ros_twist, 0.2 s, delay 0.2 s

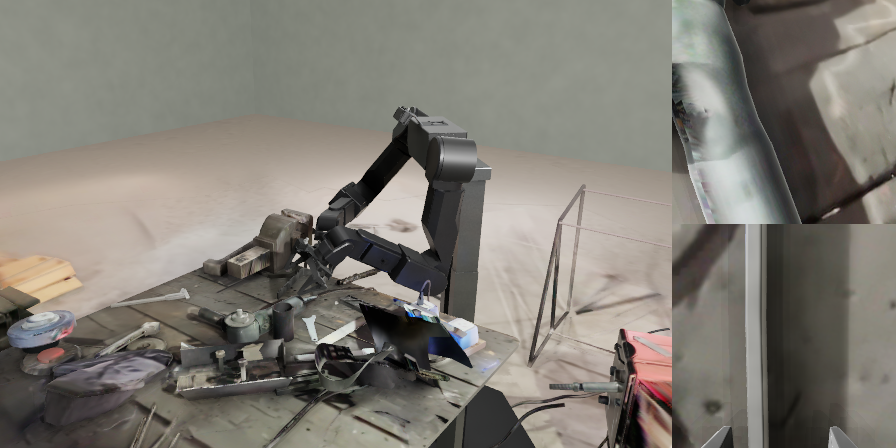R 336 -1 21, 14 32 -94, 91 -41 0, 35. L 437 233 123, 77 1 -64, 31 -88 35, 99. Camera 487 1720 827, -10 -93 -34, -99 11 0

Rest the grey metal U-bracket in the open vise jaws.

right_twist: {linear: {x: -0.005, y: 0.003, z: -0.002}, angular: {x: 0.00, y: 0.00, z: 0.01}}
right_gripper: {position: 0.000}
left_twist: {linear: {x: 0.000, y: 0.000, z: 0.000}, angular: {x: 0.00, y: 0.00, z: 0.00}}
left_gripper: {position: 0.099}
